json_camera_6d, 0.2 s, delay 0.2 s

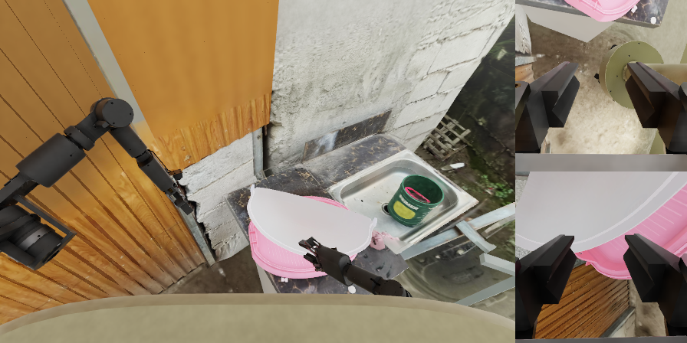R 172 284 887, -43 -1 90, 36 92 18, 42. L -226 106 768, 37 71 59, 50 38 -78, 41. Base. Camera 1018, 0 -67 -74
{"right": {"position": [0.172, 0.284, 0.887], "rotation": [0.830, -0.400, 0.390, 0.357, 0.917, 0.181], "gripper": 0.042}, "left": {"position": [-0.226, 0.106, 0.768], "rotation": [0.782, -0.586, 0.215, 0.500, 0.382, -0.777], "gripper": 0.041}, "base": [0.000, 0.000, 0.000]}

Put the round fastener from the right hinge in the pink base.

{"right": {"position": [0.172, 0.284, 0.887], "rotation": [0.830, -0.399, 0.390, 0.356, 0.917, 0.179], "gripper": 0.043}, "left": {"position": [-0.226, 0.106, 0.768], "rotation": [0.781, -0.586, 0.215, 0.500, 0.382, -0.777], "gripper": 0.044}, "base": [0.000, 0.003, 0.039]}
